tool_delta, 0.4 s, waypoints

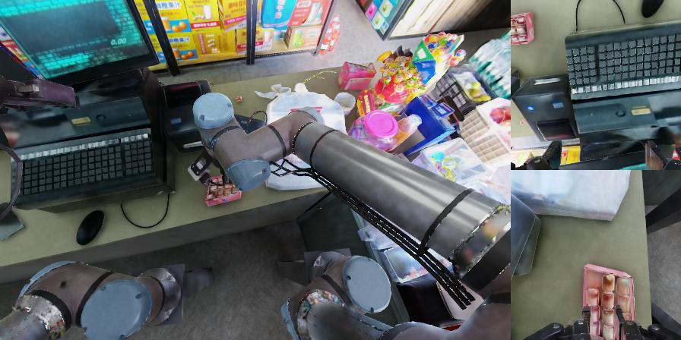R -63 629 259, 0 100 -1, 17 -1 -99, 27. L -368 328 270, -5 86 51, -100 -1 -9, 87. Camera 766, 4 92 40, 100 -5 0

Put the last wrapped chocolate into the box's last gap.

R529373407501500498505
